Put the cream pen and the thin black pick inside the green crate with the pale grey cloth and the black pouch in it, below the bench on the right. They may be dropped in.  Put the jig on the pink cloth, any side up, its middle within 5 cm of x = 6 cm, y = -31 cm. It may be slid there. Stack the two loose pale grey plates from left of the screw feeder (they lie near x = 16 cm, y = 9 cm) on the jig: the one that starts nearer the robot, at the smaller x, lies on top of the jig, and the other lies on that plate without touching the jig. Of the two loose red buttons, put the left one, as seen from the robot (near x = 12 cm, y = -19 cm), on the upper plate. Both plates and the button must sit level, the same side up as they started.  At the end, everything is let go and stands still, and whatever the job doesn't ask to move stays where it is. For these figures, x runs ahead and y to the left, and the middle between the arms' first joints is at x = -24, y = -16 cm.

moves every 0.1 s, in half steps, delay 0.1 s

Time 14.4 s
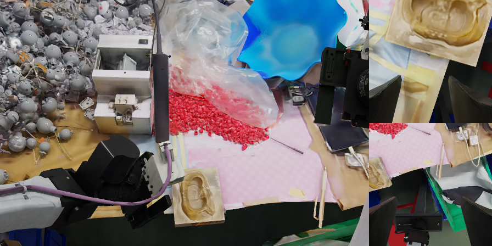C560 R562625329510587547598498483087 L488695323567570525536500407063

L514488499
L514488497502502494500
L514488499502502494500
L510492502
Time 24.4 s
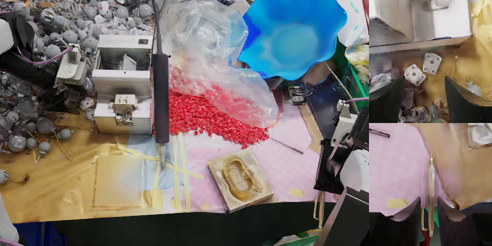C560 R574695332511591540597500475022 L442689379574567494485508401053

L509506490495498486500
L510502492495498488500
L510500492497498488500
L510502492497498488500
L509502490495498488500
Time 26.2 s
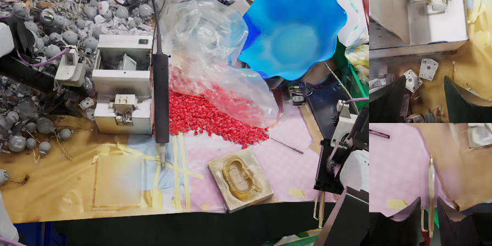C560 R574695332511591541597500475022 L444690377578562493486507401051

R500520496 L518524499492500500500
R498518498 L518522497492500498500
R498516500 L522524497492500498500
R496514496 L524528495490500498500
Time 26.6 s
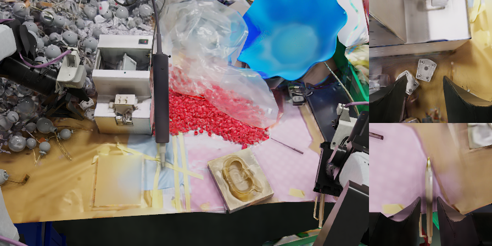C560 R575698332511590541597500474022 L444692377578562492486504401048

R494516492494498502500 L526534491488500499500
R494512492494498502500 L525536487486502499500
R494508492 L525540485486502499500
R494508492 L525542483484502499500
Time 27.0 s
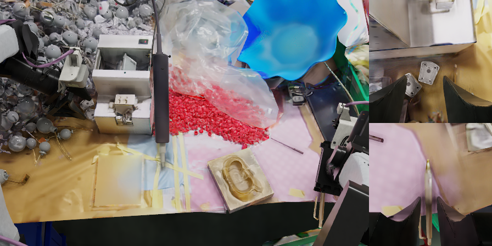C560 R575698333512590542597499474022 L445693378578561492487504401048

R494510494 L525546479482502499500
R494508494 L521544479482500499500
R494508494 L517542479484500499500
R494508494 L517542477484502499500
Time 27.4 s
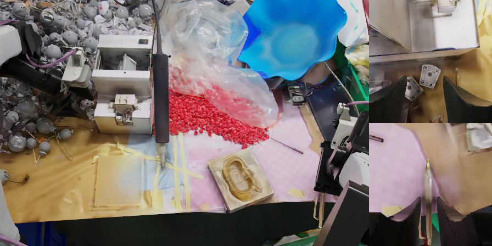C560 R575698333512590542597499474022 L446693378579561492487504401048

R494508494 L517542477484502499500
R494508494 L517538479486502499500
R494508494 L517532481486502499500
R494508494496498502495 L515532479486502499495
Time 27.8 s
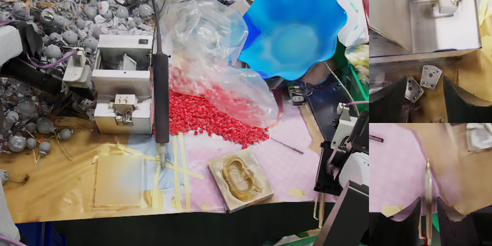C560 R575698333512590542597499474022 L446693378579561492487505401048

R494508494496498502495 L511530481486500501495
R494510494496500502494 L511530479486500501494
R492508494496500504494 L511530479486500501494
R492508494496500504494 L511530479486502499494
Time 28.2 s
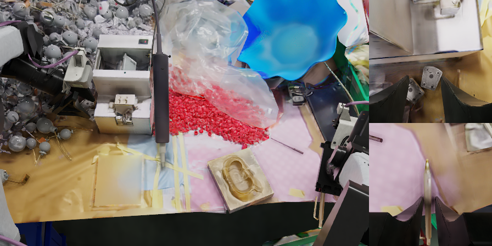C560 R575698333512590542597499474015 L447694378579561492487504401041

R492508494496500504495 L511530479486502499494
R492508494496498504495 L509528482488502499494
R490508495498498504495 L509528482488502501494
R490508495498500504495 L507526482488500501494
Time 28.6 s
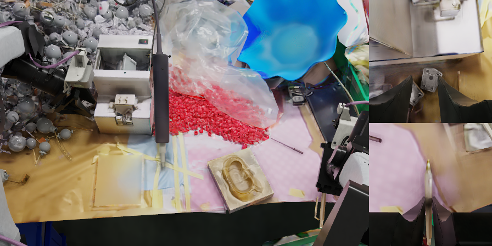C560 R576698333513590541597498474009 L447694378579561492487504401032

R490510495496500504495 L503522484490500500494
R490508495496500504495 L503522484490500500494
R490508495498500504507 L501520486492502500494
R490508495 L501520486492502500494
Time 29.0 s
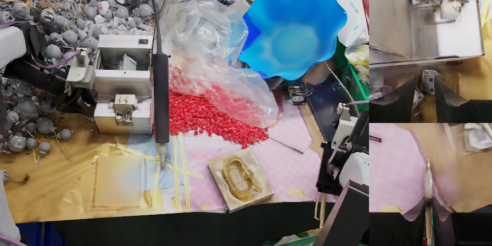C560 R576698333513590541597498474009 L448694378579561492487503401024

R490508495 L501520486492502500494
R490508495 L501520486492502500494
R490508495 L501518486492502500494
R490508495 L499514488494500500494
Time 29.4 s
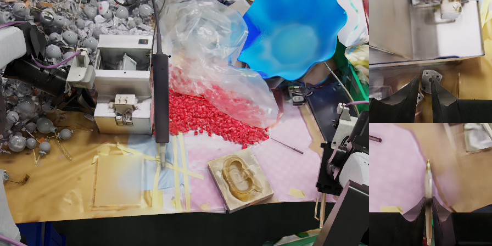C560 R576698333513590541597498474009 L448694378579561492487503401015

R490508495 L500510490494500500495
R490508495 L500510490494500500495
R490508495 L500510490494500500495
R490508495 L500510490494500500495
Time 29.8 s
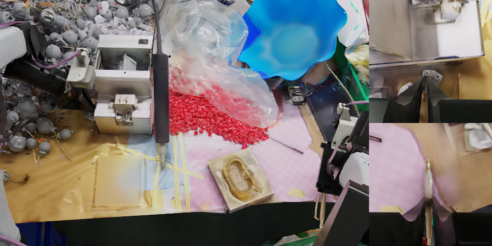C560 R576698333512590541597498474009 L448694378579561491487503401003

R490508495 L500510490
R490508495 L500510490
R490508495 L500510492
R490508495 L500508492496500500507
R490508495 L500508492
R490508495 L500508492
R490508495 L500508492
R490508495 L500508492
R490508495 L500508492
R490508495 L500508492
R492508494 L500508492
R490508495 L500506490496500498540
R490508495 L500506490496498498540
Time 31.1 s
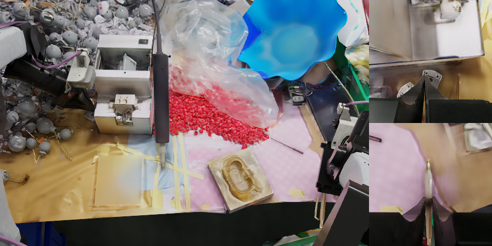C560 R576698333512590541597498474009 L448694378578561491487503401008

R490508495 L499504488496498498531
R490508495 L499502486496498498507
R490508495 L499502486
R490508495 L497502488496496498500
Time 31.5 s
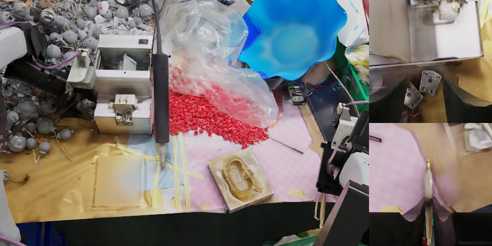C560 R576698333512590541597498474009 L448694378578561491486503401046

R490508495 L498504490
R490508495 L498506490496496498500
R490508495 L497508488496496498500
R490508495 L497512488494496498500
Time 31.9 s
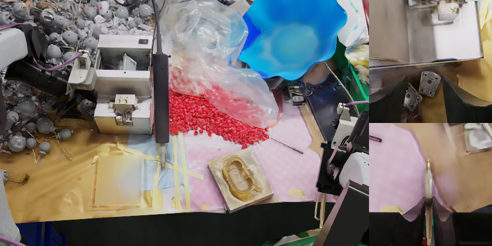C560 R576698333512590541597498474009 L448695378578561492486504401046

R490508495 L497512488494496498500
R490508495 L497514488494496496500
R492508494 L497516488494496496500
R490508495 L497518486492496496500
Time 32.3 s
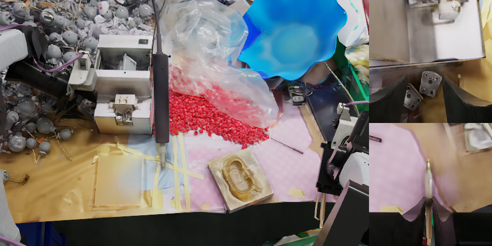C560 R576698333512590541597498474009 L448695378578562492486505401046

R490508495 L497520486492496496500
R490508495 L497522486492496496500
R490508495 L497524486492496496500
R490508495 L497526486490496496500
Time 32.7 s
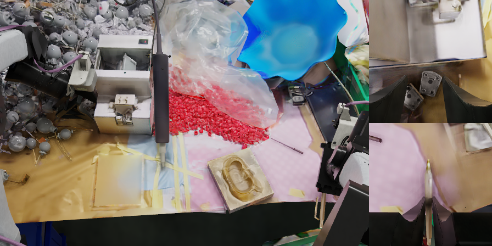C560 R576698333512590541597498474009 L448696378578562493486505401046

R490508495 L497524484490496496500
R490508495 L497524484490496496500
R490508495 L497524484490496496500
R490508495 L497524484490496496500
R492508494 L497524484490496496500
R490508495 L497524484490496496500
R490508495 L497524484490496496500
R490508495 L497524484490496496500
R492508494 L498512490494496498500
R492508494 L498498494496496500500
R490508495 L496486496496494504500
R490508495 L496472498498492508500
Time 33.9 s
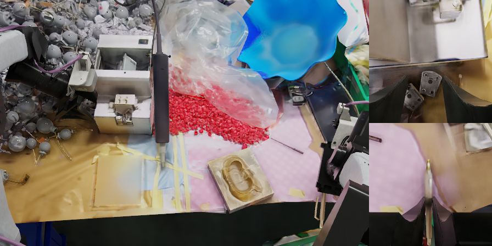C560 R576698333512590541597498474009 L448696378578562493487505401046

R490508495 L494468498496490510500
R490508495 L490464506497486512500
R492508494 L487466515502488510500
R490508495 L485468521506490510500
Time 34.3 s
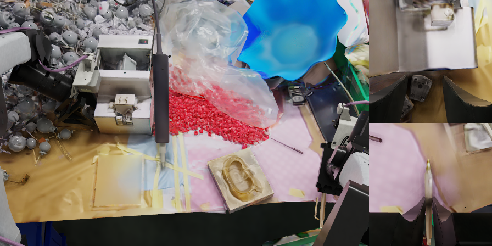C560 R576698333512590541597498474009 L450696375578562490490497401046

R490508495 L483468521510494509500
R490508495 L481468523511496511500
R490508495 L481468523513496511500
R490508495 L481468525513496511500
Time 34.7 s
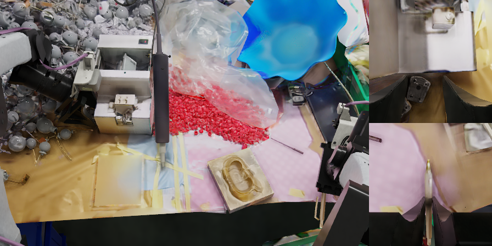C560 R576698333512590541597498474009 L450696374578562490491495401046

R490508495 L481468525513496511500
R490508495 L481468525513496511500
R490508495 L481462527513496511500
R490508495 L484454531513496511500
R490508495 L481448529515496511500
R490508495 L480442533519496511500
R490508495 L478444539523496511500
R490508495 L476446545525496511500
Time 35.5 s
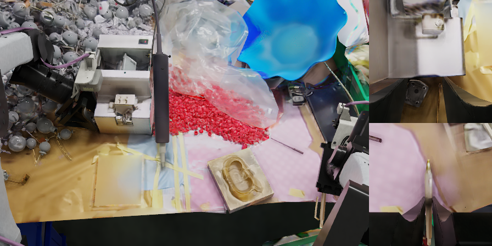C560 R576698333512590541597498474009 L451696372578561486491489401046

R492508494 L476446547527496511500
R490508495 L476446547527496511500
R490508495 L476446547527496511500
R490508495 L476446547527496511500
R490508495 L476446547527496511500
R490508495 L476446547527496511500
R490508495 L471438552527496513500
R492508494 L465430556527496513500
R492508494 L461416560529496511500
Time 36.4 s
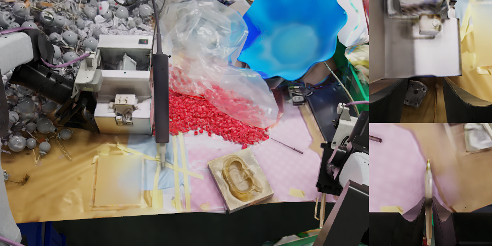C560 R576698333512590541597498474009 L451696370578561484491486401046

R490508495 L459402568534498508500
R490508495 L463396568540496506500
R490508495 L465394568548496506500
R492508494 L466398574552494503500
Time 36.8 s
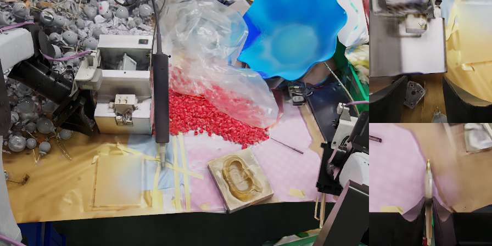C560 R576698333512590541597498474009 L450694367576561477490476403046

R490508495 L466398578554494503500
R490508495 L468398578554494503500
R490508495 L468398578552494503500
R490508495 L468396578552494503500
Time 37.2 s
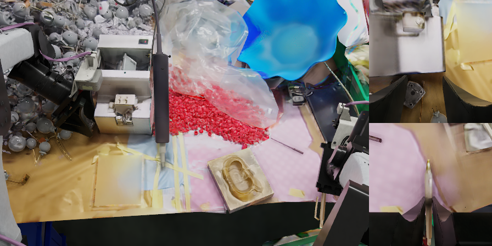C560 R576698333512590541597498474009 L449694366575561477490476403046

R490508495 L468396578552494503500
R492508494 L468398578552494503500
R490508495 L470398576550492504500
R490508495 L477402567546494502500
R490508495 L498414542536500502500
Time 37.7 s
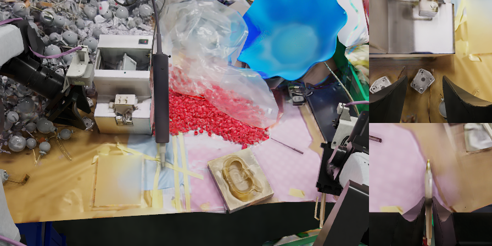C560 R576698333512590541597498474009 L444691372576564486495484401046

R490508495 L521428521526506503500
R490508495 L527448511518508501500
R490508495 L520466505510506500500
R490508495 L510484502
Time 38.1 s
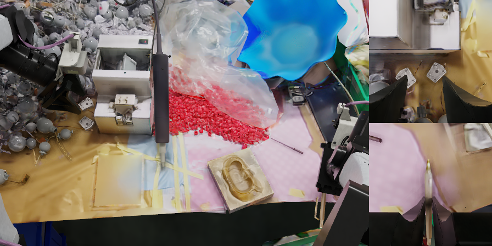C560 R576698333512590541597498474009 L444683376575566493494496400046

R492508494 L502494500
R492508494 L502496498
R490508495 L502494498
R490508495 L502496498
R490508495
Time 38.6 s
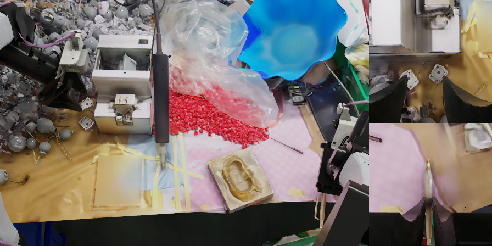C560 R576698333512590541597498474009 L445682376575566494493498400046

R490508495
R490508495
R490508495 L502502498500496500500
R490508495 L500502498502490502500
R490508495 L500504492502484504500
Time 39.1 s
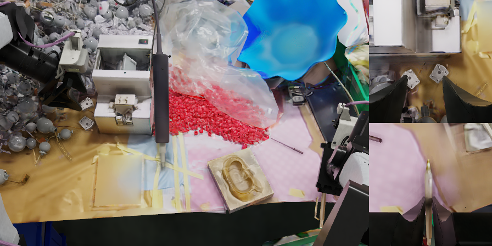C560 R576698333512590541597498474009 L445682377575566495493500400046

R492508494 L499508486496476504500
R490508495 L499512482492472504500
R490508495 L497516480490470502500
R490508495 L497518478490470502500
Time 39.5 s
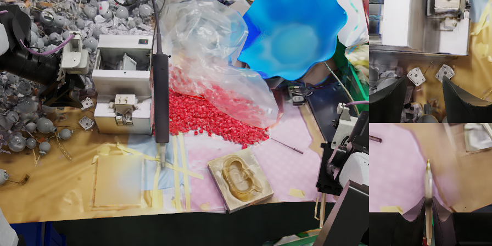C560 R576698333512590541597498474009 L445681378574567506501508400046

R490508495 L495518478490470502500
R490508495 L493518478490468500500
R490508495 L493520480490468500500
R490508495 L493522480490468500500
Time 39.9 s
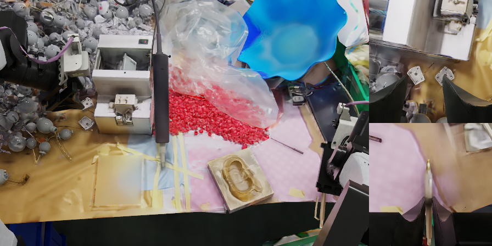C560 R576698333512590541597498474009 L445680378572566520516512402046

R492508494 L491524480488468499500
R492508494 L491524480488468497500
R490508495 L491526482490468496500
R490508495 L491526482490468495500
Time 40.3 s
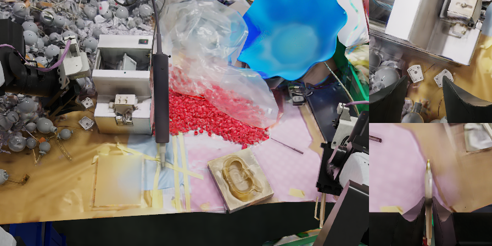C560 R576698333512590541597498474009 L445681377571564530527514405046

R490508495 L491526482490468495500
R490508495 L491526482490468493500
R490508495 L491526482492468490500
R490508495 L491526484492468490500
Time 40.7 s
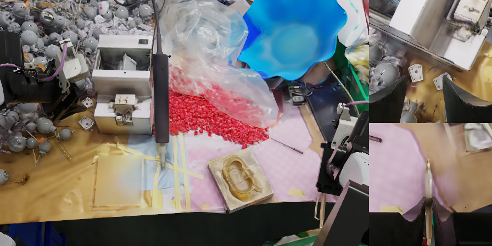C560 R576698333512590541597498474009 L444681377568559543541517410046

R492508494 L489528485489468489500
R492508494 L489528485489470489500
R490508495 L489528485489470487500
R490508495 L489528487491472486500
